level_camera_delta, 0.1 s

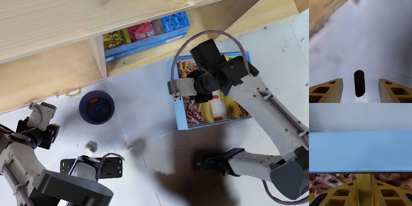R 247 693 127, -8 100 -2, -18 1 98, 12. L -222 778 16, 10 91 40, 95 3 -31, 39. Camera 794, 18 98 12, 98 -18 0

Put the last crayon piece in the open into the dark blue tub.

R500500500500500500488 L500504499499497499461
